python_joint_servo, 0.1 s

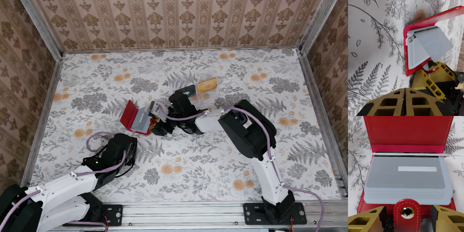R joints 42 126 71 17 -26 -19, 350 106 20, 22 80 -56, 96 -27 0, 45. L joints -37 59 15 2 -17 -104, 247 177 57, 74 -20 -64, 62 -18 77, 0. Camera -162 -1 947, 50 3 -86, 0 -100 -3
right.servo_j([0.731, 2.193, 1.231, 0.292, -0.462, -0.339])
right.gripper.move(0.045)
left.servo_j([-0.648, 1.025, 0.263, 0.032, -0.296, -1.812])
left.gripper.move(0.000)

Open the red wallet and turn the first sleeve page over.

right.servo_j([0.731, 2.193, 1.230, 0.298, -0.462, -0.338])
left.servo_j([-0.649, 1.022, 0.264, 0.026, -0.296, -1.815])
